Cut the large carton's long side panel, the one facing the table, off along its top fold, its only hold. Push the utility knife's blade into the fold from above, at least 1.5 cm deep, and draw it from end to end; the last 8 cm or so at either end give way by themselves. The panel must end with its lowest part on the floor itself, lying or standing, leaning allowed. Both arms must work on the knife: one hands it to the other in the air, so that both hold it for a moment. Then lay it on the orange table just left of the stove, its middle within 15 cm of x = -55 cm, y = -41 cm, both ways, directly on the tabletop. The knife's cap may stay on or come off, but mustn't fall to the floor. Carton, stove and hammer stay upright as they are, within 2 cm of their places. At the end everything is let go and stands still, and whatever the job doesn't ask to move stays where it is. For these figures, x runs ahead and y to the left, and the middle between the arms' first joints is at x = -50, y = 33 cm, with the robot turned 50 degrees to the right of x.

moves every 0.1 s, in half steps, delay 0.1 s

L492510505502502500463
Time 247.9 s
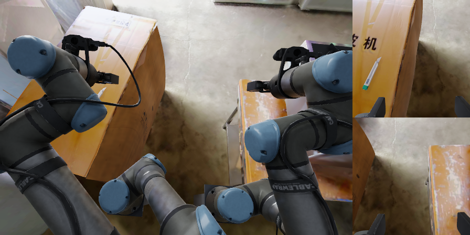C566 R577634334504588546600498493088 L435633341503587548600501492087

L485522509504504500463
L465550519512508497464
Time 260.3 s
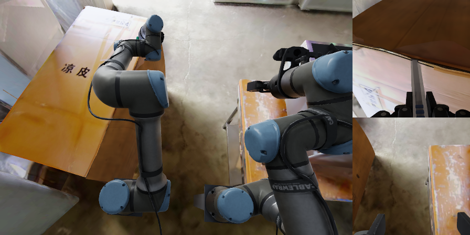C566 R577634334504588546600499493088 L445706462462581546475538411020

L471486402492498503490
L473488402490498503490
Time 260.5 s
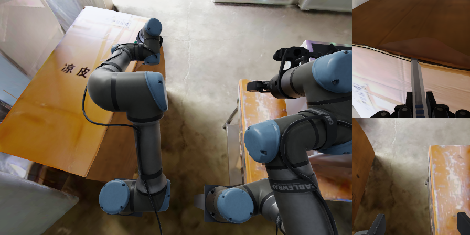C566 R577634334504588546600499493088 L443705453461582543475535410020

L473490402492498503490
L473492400490500503490
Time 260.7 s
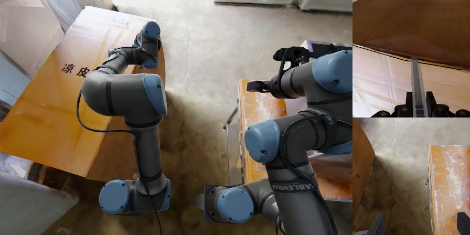C566 R577634334504588546600499493088 L440704444460582540476533409020

L471492400490500503490
L473488402490500503490
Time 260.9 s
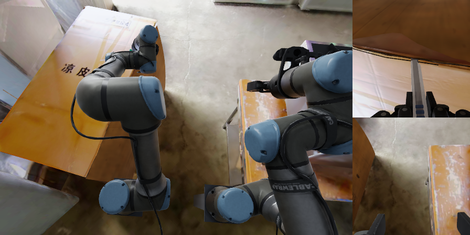C566 R577634334504588546600499493088 L438704434459584537475529408020

L471488404490500503490
L473490402490500503490
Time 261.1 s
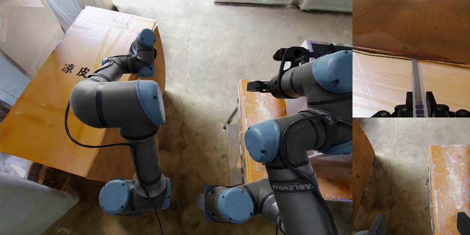C566 R577634334504588546600499493088 L435704425459584534475525407020

L473492402490500503490
L473494400490500503490
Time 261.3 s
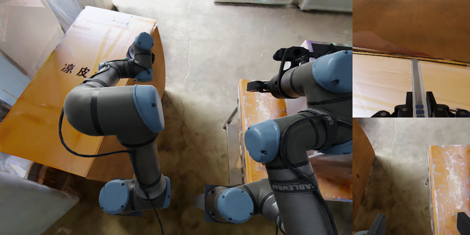C566 R577634334504588546600499493088 L433703417458585531475522406020

L471496400490500505490
L471492402490500505490
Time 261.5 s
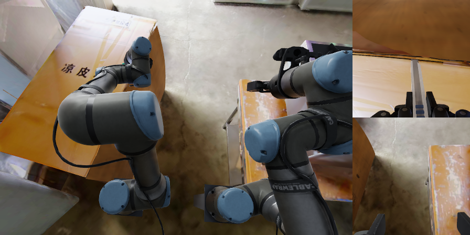C566 R577634334504588546600499493088 L431703407457586528475519405020

L473492402490500503490
L473492402490500503490
